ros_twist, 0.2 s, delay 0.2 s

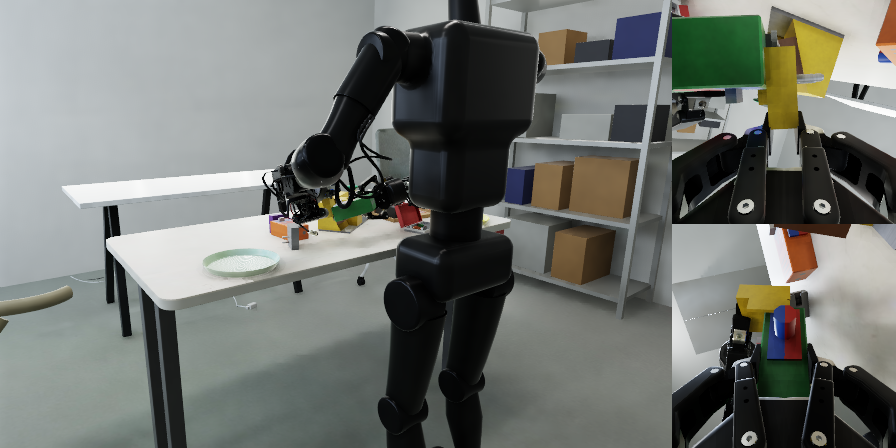R 323 52 103, 18 95 -24, -24 -20 -95, 45. L 370 123 134, 59 -76 -28, 70 65 -29, 22. Camera -728 878 369, 79 -57 -23, -59 -81 0

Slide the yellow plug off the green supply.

right_twist: {linear: {x: 0.000, y: 0.000, z: 0.000}, angular: {x: 0.00, y: 0.00, z: 0.00}}
right_gripper: {position: 0.000}
left_twist: {linear: {x: 0.001, y: 0.000, z: -0.002}, angular: {x: 0.00, y: 0.01, z: 0.00}}
left_gripper: {position: 0.000}
